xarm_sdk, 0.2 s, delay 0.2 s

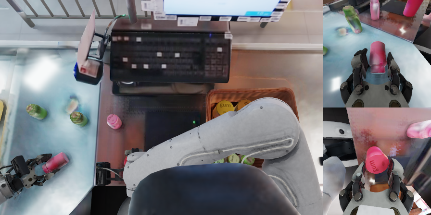R 230 130 105, 16 20 -97, 99 1 17, 65. L 244 436 34, 49 -80 -34, -86 -52 0, 51. Camera 184 34 964, 27 -1 -96, -4 -100 0
right.set_servo_cartesian([230.2, 129.8, 104.9, 170.0, -11.2, 92.7])
right.set_gripper_position(455)
left.set_servo_cartesian([243.7, 436.3, 34.4, 179.9, -69.9, -58.8])
left.set_gripper_position(363)

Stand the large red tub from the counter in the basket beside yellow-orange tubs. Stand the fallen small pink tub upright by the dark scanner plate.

right.set_servo_cartesian([247.9, 65.0, 209.0, 169.8, -11.6, 77.4])
right.set_gripper_position(320)
left.set_servo_cartesian([252.0, 378.2, 91.3, 174.3, -56.6, -50.0])
left.set_gripper_position(208)
